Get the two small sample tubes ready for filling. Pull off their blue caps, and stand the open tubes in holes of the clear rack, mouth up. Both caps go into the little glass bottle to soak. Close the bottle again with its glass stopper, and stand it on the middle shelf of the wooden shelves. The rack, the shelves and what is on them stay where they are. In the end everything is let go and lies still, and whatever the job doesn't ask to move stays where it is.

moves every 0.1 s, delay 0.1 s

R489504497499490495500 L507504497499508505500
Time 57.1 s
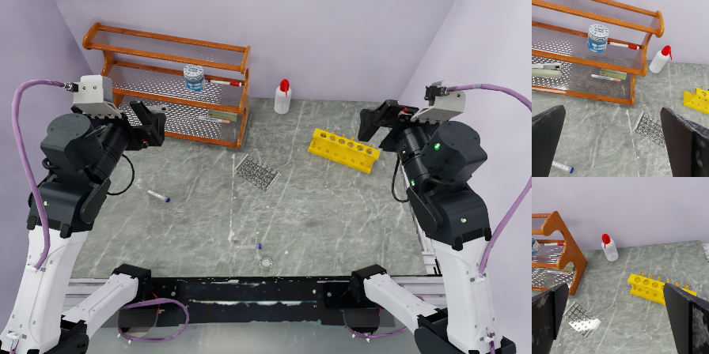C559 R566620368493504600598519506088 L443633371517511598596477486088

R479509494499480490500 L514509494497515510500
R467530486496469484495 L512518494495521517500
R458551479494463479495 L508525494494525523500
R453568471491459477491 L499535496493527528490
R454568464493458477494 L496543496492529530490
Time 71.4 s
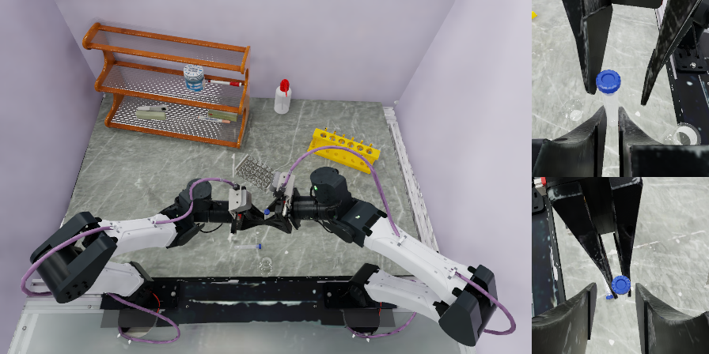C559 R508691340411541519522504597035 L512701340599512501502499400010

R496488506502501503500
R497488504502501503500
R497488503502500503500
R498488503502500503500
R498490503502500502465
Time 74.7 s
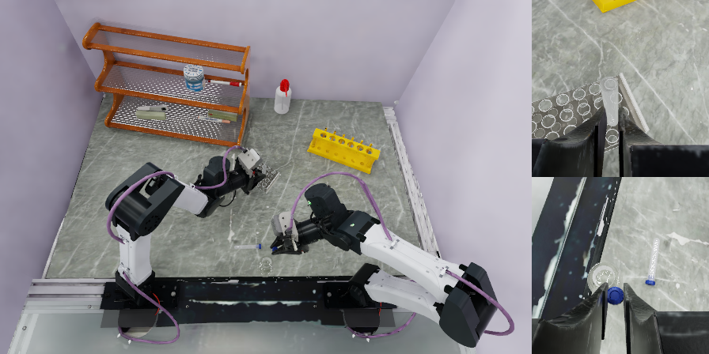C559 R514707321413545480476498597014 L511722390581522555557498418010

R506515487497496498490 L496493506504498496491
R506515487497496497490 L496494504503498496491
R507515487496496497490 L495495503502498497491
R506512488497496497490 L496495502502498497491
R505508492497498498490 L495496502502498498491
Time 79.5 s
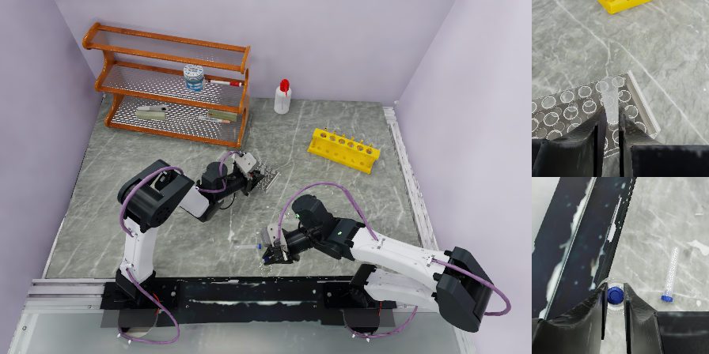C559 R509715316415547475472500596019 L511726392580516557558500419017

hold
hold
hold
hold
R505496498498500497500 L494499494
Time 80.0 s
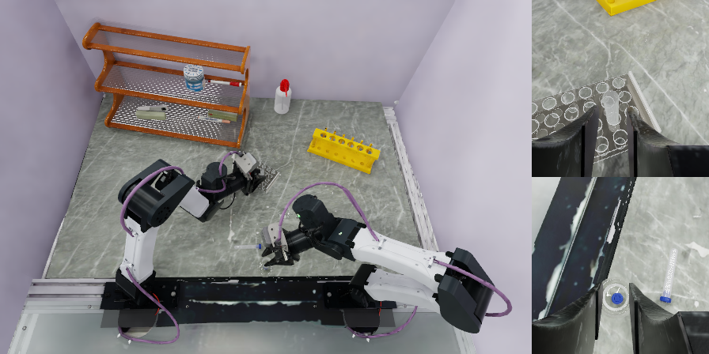C559 R509714316415546475472499596024 L511725392580515558558500419025

R510492495496500495500 L488497489
R514480497496501496500 L477508480495501506500
R517469499497501497500 L471512475493501511500
R526465519498510500500 L468512465490503519500
R535466537499517501500 L468513456488505525500
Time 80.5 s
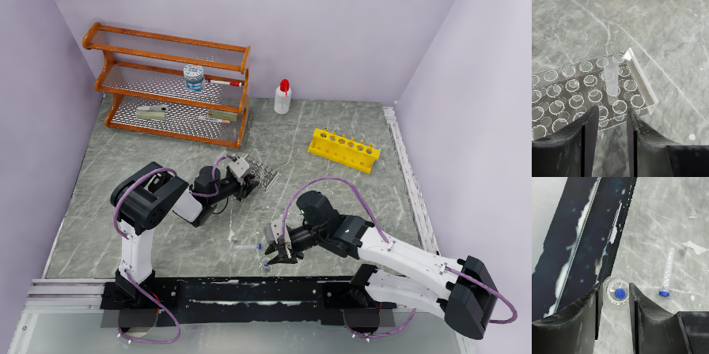C559 R511707317414547477474500597024 L504727387580520557558499419025

R544474554498525501506 L472511447486507531500
R547478560498527501506 L475509443486508534500
R549482563497528502509 L477512439485508537505
R549484564497529502505 L478516436483508540505
R545489557497525502500 L477514437482508544505
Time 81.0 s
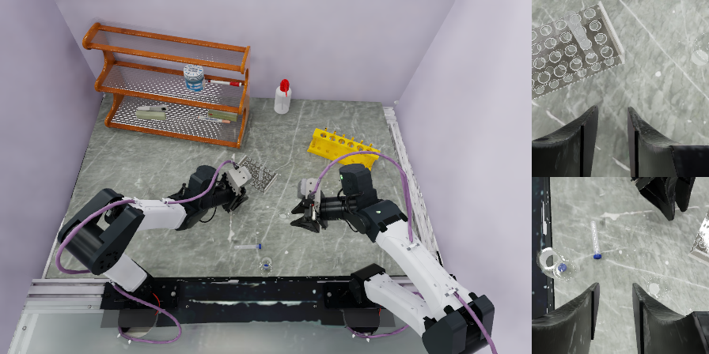C559 R528695344411544516516496599031 L497725370574548547551506414028

R540492549497522502500 L475508438482508546500
R527495532497515503500 L475503436481509548500
R516495521498511503500 L473499434480510550500
R506495511499505503500 L476498437479511550500
R502495506499503502500 L478501440478511551500
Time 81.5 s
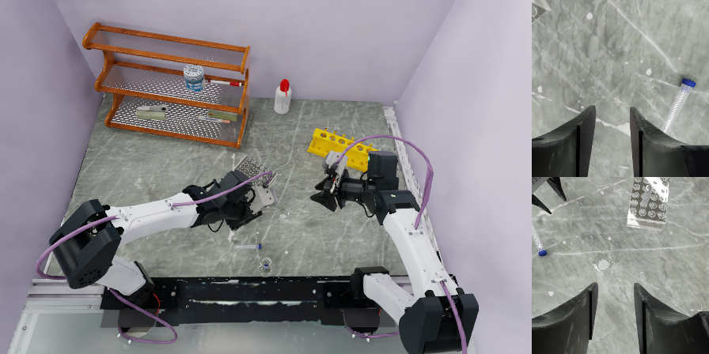C559 R542694360419543539543499590033 L498723349550583526534508406031

R501497504 L485509451480510547500
R501498503 L492512460483509541500
R502498503 L488515473488506532500
R502498503 L483516481491504525500
R501498503 L479509487495502517500
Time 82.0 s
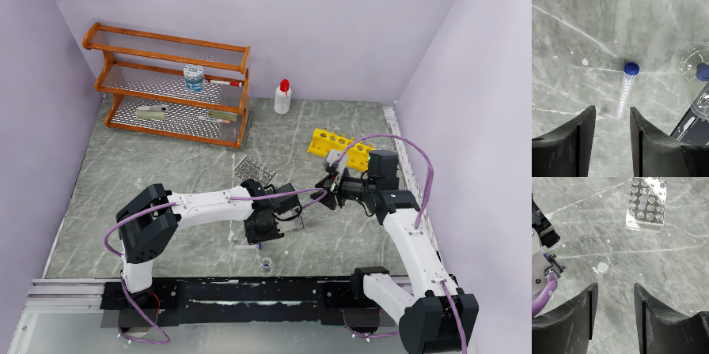C559 R542693360419543540544499590033 L502729336512599502519500402031

R501499502 L483501491498501512500
L488495494500501508500
L490493495500501506500
L490493495500502506500
L490493494500502506500
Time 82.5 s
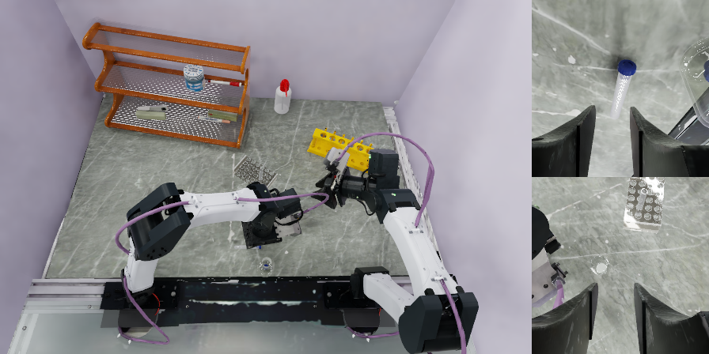C559 R542693361419543540544500590033 L500732335504600499519498402031

L490493494500502506500
L490493494500502506500
L491493495499501506500
L493493496499501505500
L495495498
L496499499
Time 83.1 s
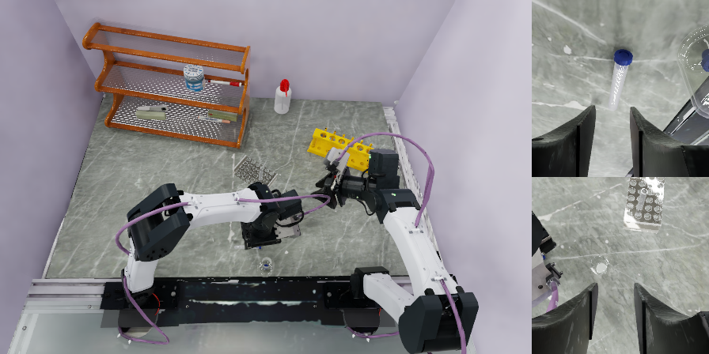C559 R542693361419543540544500590033 L499731334501600499518499402031

L497501499
hold
hold
hold
hold
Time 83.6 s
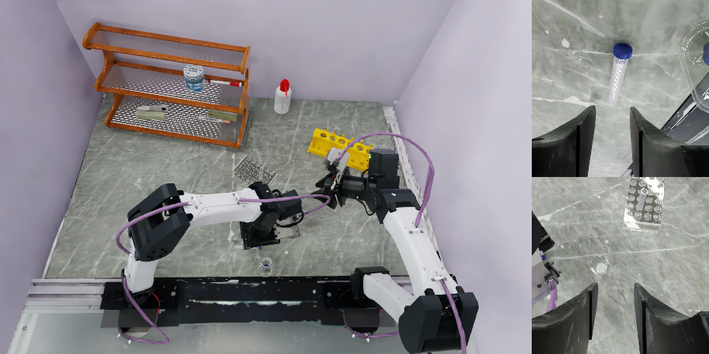C559 R542693361419543540544500590033 L498730334498600499518499402031

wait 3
L502508500501500499500
L503515500
L501523499
L499529498
L496528497
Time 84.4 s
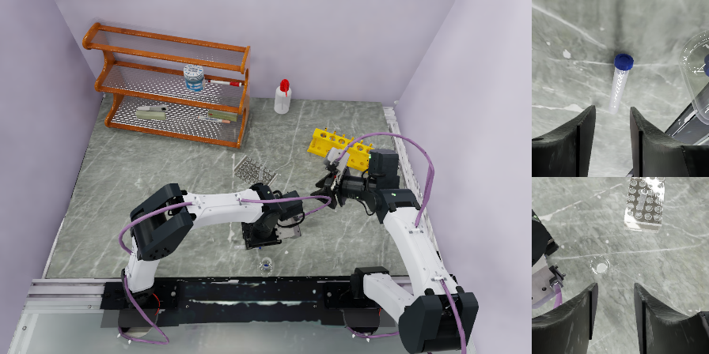C559 R542693361419543540544500590033 L499733334499600499518499402031

L496524497
L498517498
L497513498
L496511498
L496510498
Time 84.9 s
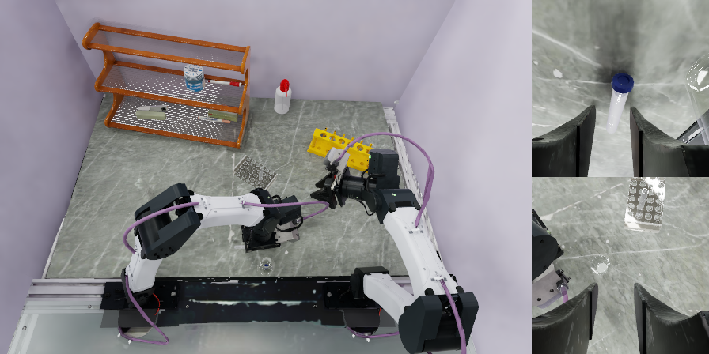C559 R542693361419543540544500590033 L499738334499600499518499402031

L496510498500499501469
L496510498500499501469
L496510498500499501480
L495510497500499501491
L495510497500499501491
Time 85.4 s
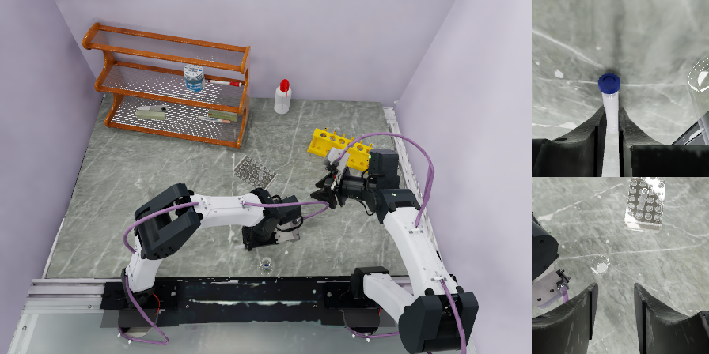C559 R542693361419543540544500590033 L499738334499600500518500402010

L496510497500499501491
L492495496499499502491
L489480494498500504491
L501471498499500498491
L514461502501500492491
R499496503501504499500 L528453509505500477491
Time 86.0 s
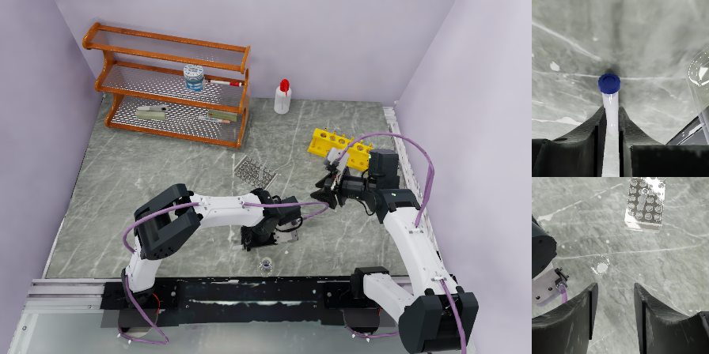C559 R542693361419543540544500590033 L498737334497600499518500402010

R497491505502508498500 L534447512508500463491
R488484497504506501500 L531446514510501452491
R480477488508504504500 L527450515512502446491
R481479491508503507500 L529454521512504443491
R486488497504503509500 L537454525513507441491
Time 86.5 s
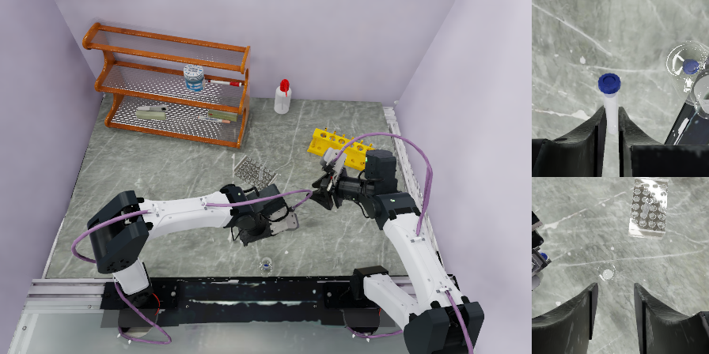C559 R538688358418540542545498589033 L503724336536593508520501402010

R494500505500505507500 L544449528514509440491
R497505506498504504500 L548443531516511439491
R499504504499503502500 L550437532515513441491
R499502504 L550432532515514443491
R499503503 L552431533513514447491
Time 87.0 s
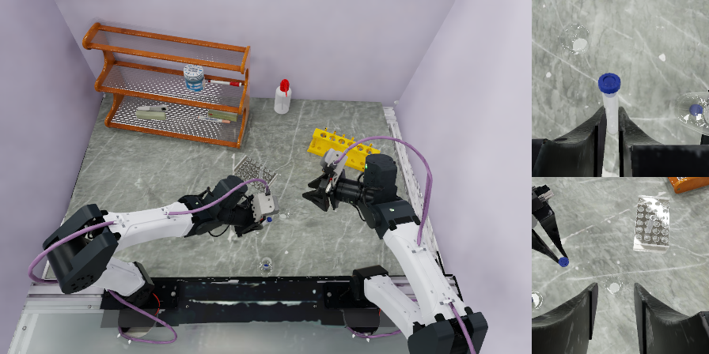C559 R535686357417534544547500588033 L510719343578561514518499402010

R499503503 L550439532509514452491
R500504503 L547454531506513461491
R500504502 L543461531504511468491
R501502502 L535455524506509473491
L525449518508508476491
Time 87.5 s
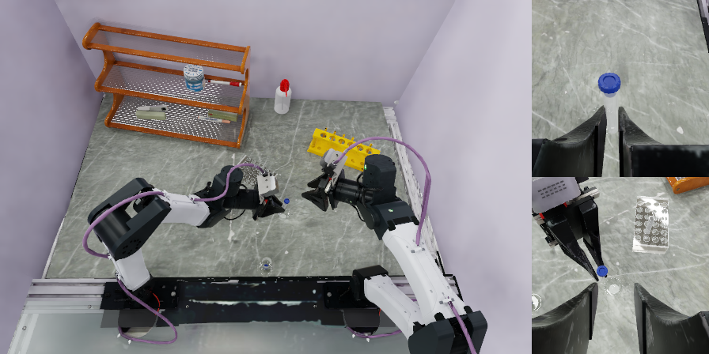C559 R535686358417533545548501588033 L527714357598521506508493401010

L513452509509506481491
L507459507508504486491
L504468506507502490491
L503473506506502492491
L503475507506501493491
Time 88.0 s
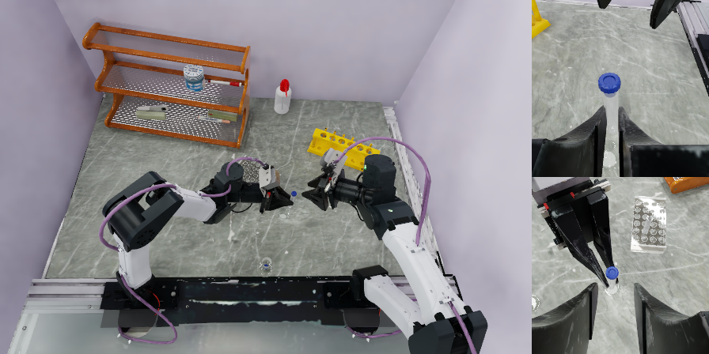C559 R535686358418534546548500588033 L531707358600508502502494400010

L502476507506501493491
L502479507505501494491
L501486504504500496491
L500492501
L500497499
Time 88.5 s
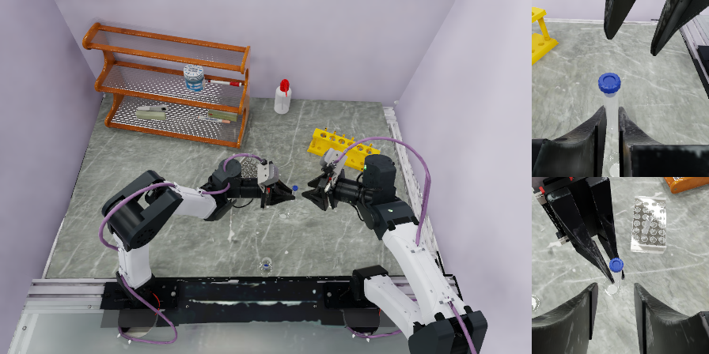C559 R535686358418534546548500588033 L532702360600502501501499400010

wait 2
R495504504500500499500
R490507508501501498500
R483512511500500498500
R480513513499501498500
R484509515
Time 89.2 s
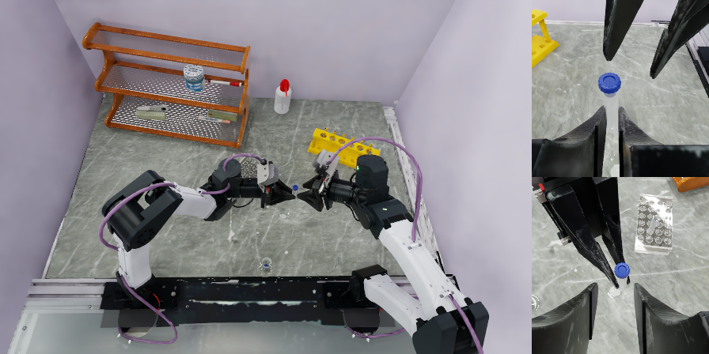C559 R531690359417536543546500589033 L532702360600501501501499400010

R487503514501503500500
R493498513503503501500
R496496510503503502500 L499502500
R498496508502503502500 L499503500
R499497506 L499503500
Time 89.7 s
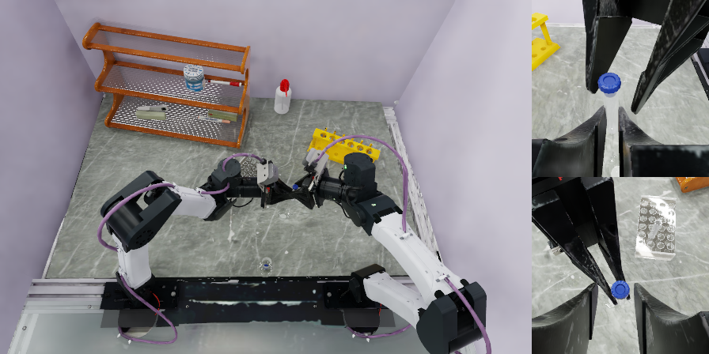C559 R527692361418537543546500589033 L532701360600501501501500400010

R499497505 L499503501
R499497504 L500503500
R499498503501501500467 L500503500
R499498503501501500467 L500503500
R499499502500500500479 L499502500
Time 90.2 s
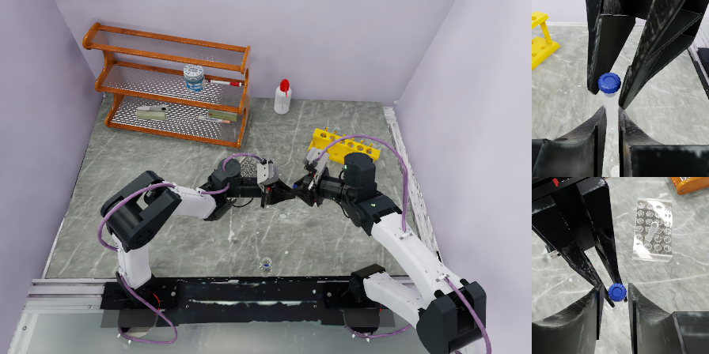C559 R527692362418536545548500588018 L532701360600501501501500400010

R499499501500499500487
R499499500500499500487
R499498499501499501487
R495475503508497504490 L496521495492501507491
R490453507516495508490 L492541490484501515491
R490436506521494510490 L487551485480502518491
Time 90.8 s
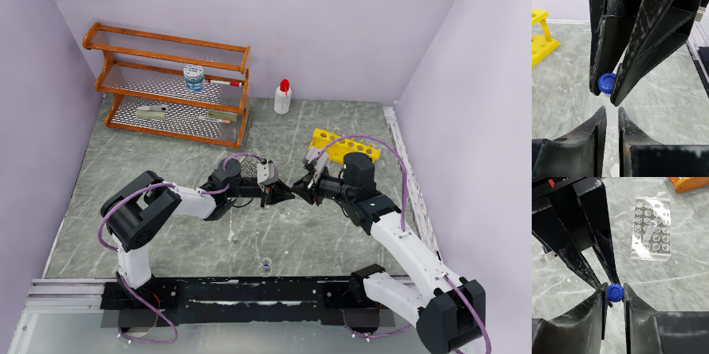C559 R527692363419537545548500587014 L532701361600502502502499400010

R490419506526493511490 L483561481477502521491
R499419502526494510490 L477555482478502519491
R508422498525494508490 L471552482478503518491
R515439494520496506490 L471537486483503514491
R520477489507498499490 L479496496496502502491
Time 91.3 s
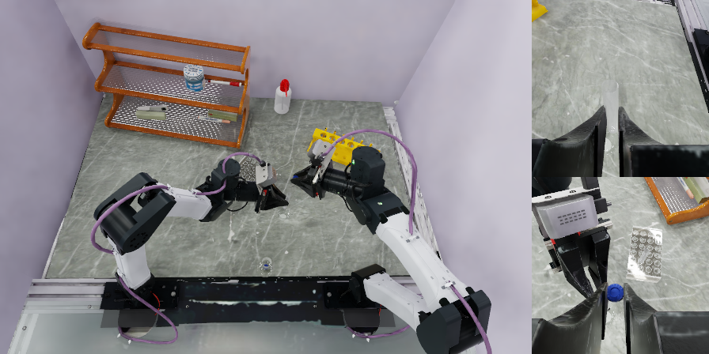C559 R527677363415524546545491589014 L526710358599515501503486401010

R511512480497490492490 L484477504504502495491
R504527472494483488490 L484479505507503493491
R493532457496473485490 L470494520506500495491
R486537446498466484490 L458503534506497496491
R479541437498460483490 L449501553508493496491
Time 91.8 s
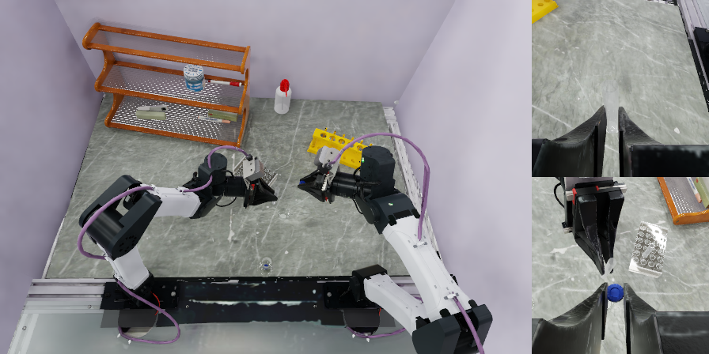C559 R529680356411531534531487594014 L518706363599512505506487401010

R474543432498456482490 L448499563510491495491
R473545430498455483490 L456500569511490495491
R474546430499455485490 L466499576513489495491
R480548435497460486490 L484510563511493496491
R485551442494465486490 L496524547508496497491
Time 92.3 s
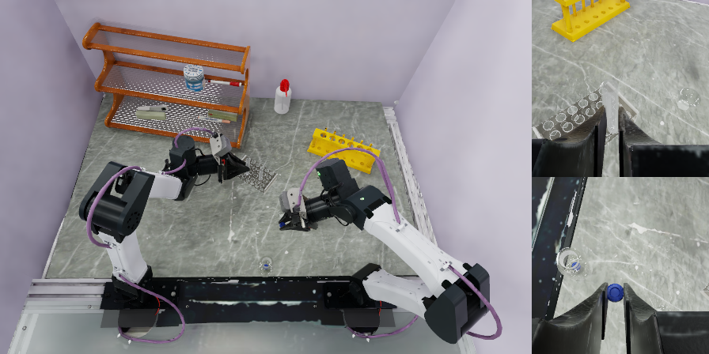C559 R517697332415550483475490596014 L498707389597507525526495403010

R495545460495476489490 L503532523504500498491
R503538475496485491490 L504531511503501499491
R508521489498493495490 L503517506504501499491
R507509495500496498490 L503506505505501498491
R506505495500497498490 L503503504504501498491
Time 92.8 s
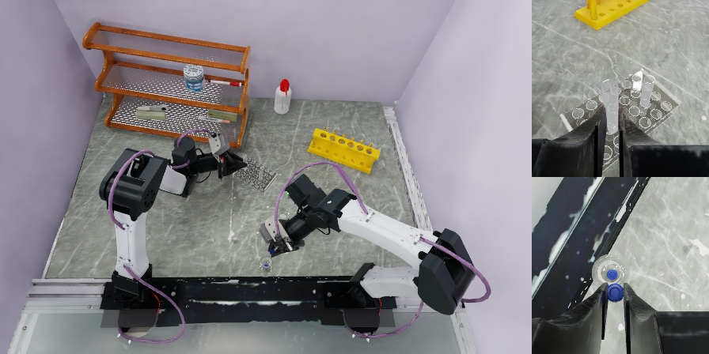C559 R513711320429557460450499587014 L497717397596506529529496404010

R506504495 L502504504503501499491
R506504495498498498490 L502505503
R506504494498499498490 L502505502
R506504494498499498490 L502505502
R506503495498499498490 L502506502
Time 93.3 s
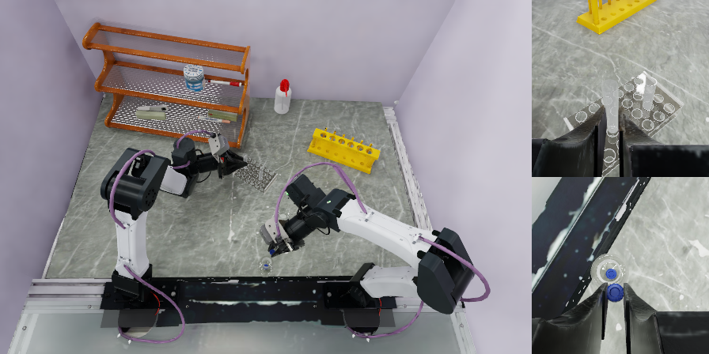C559 R514711320429558459449497586014 L497717398596504529529499404010

R504501496 L502505502
R502500498 L502502502
L502498502
L502496501
L501498500
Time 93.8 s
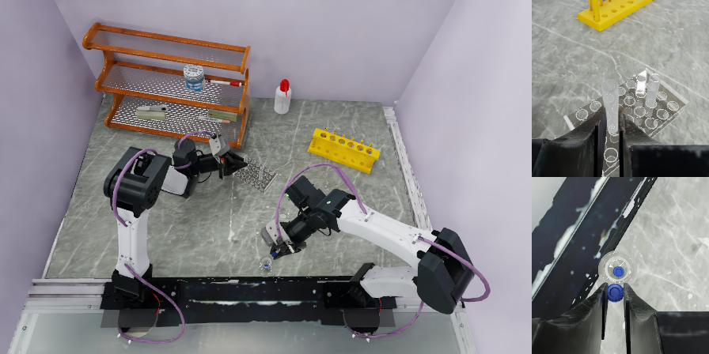C559 R515712318431559458448500585014 L497719399596504529529499404010

hold
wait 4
R497499499 L501499499
R495499498 L501497498500501499491
R491500496 L501497498
R488500494 L502498497
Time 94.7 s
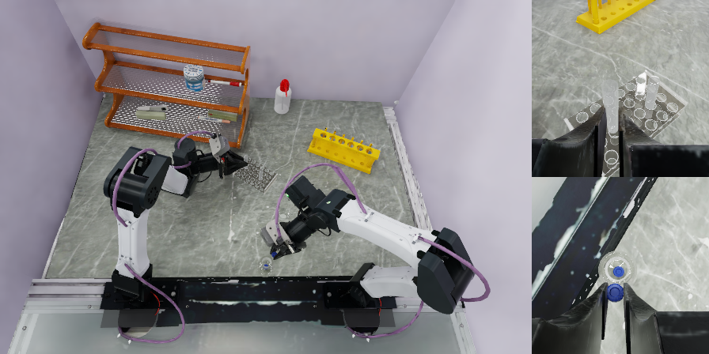C559 R515712318431558457447500585014 L497718398596503528528500404010

R486502494 L502500498
R487504496 L502503498
R490506499 L502503498
R492508501501503499490 L502503498
R494509502501503499490 L502501497
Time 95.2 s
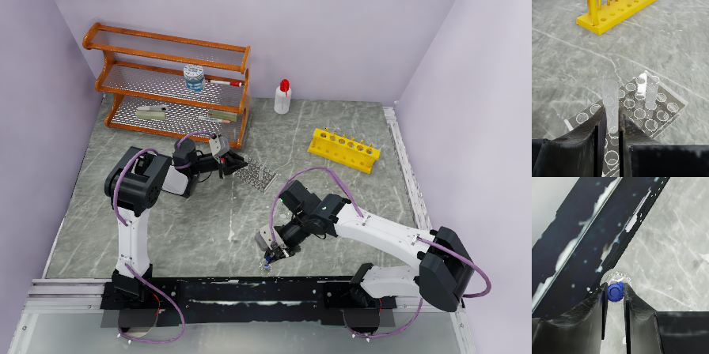C559 R511712315431557456446499584014 L497718398596503527527501404010

R496509502501502499490 L501500498
R497507502 L502500497
R498506503 L501501498
R498505502 L501501498
R499505502 L500501498
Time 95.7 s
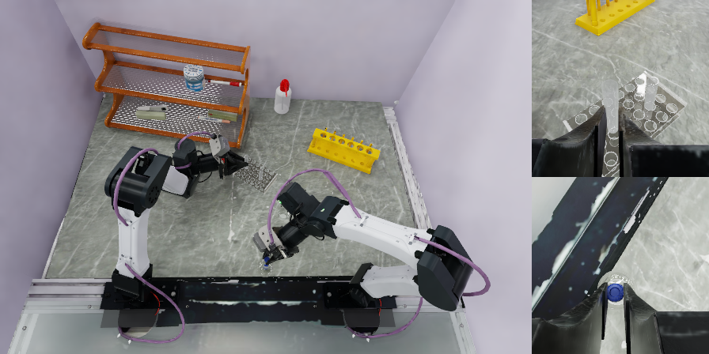C559 R510713315430557456446499584014 L498718398596502527527500404010

R499505502
R499505502 L500502499
R499504501
R499502501
hold
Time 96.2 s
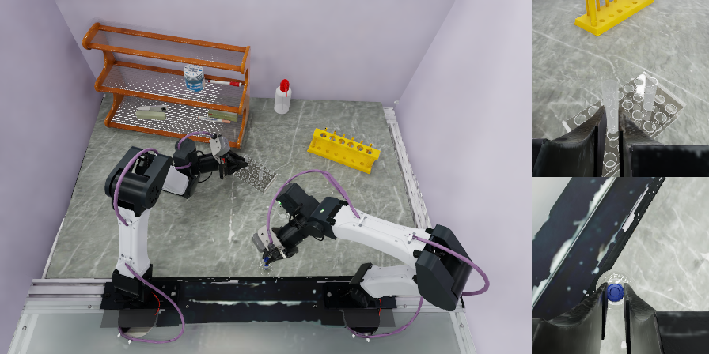C559 R510714316430558457447499585014 L498718398596502527527500404010

hold
hold
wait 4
R500500500500500500514 L499503499
R500500500500500500510 L499504499
R500500500500500500509 L499507499
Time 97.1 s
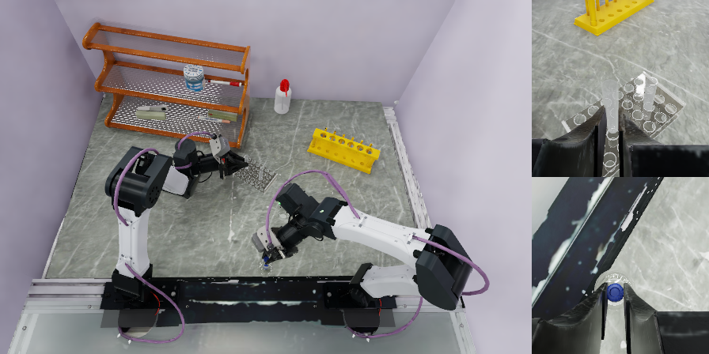C559 R510715316430558458448499585019 L498718398596502527527500404010

L499508499
L499510500
L499511500
L499511500
L499511500
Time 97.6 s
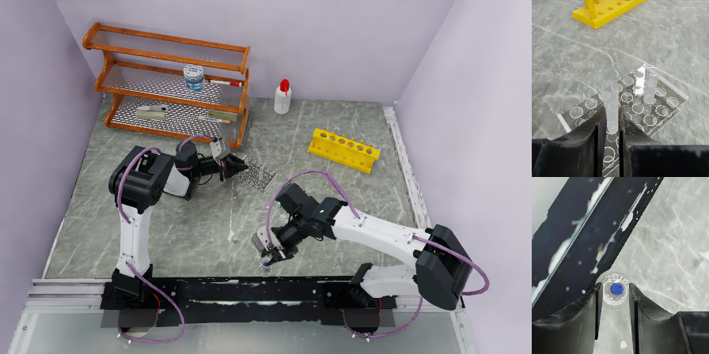C559 R510715316430558458448499585024 L498722398596503527527499404010

L500508500
L500506500
L500502500
hold
hold
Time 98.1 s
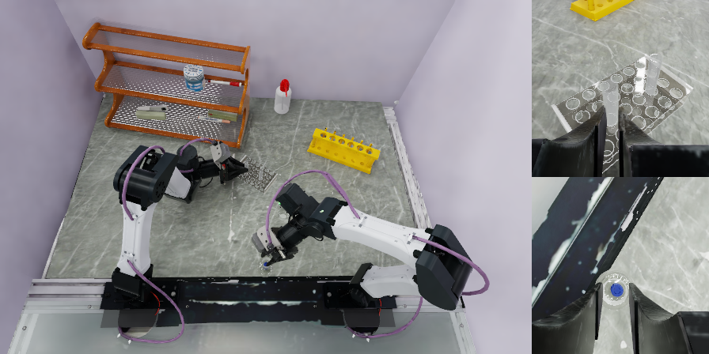C559 R510715316430558458448499585024 L498726398596503527527499404010

hold
hold
hold
L500500500500500500516
L499500500500500500516
L499500500500500500514
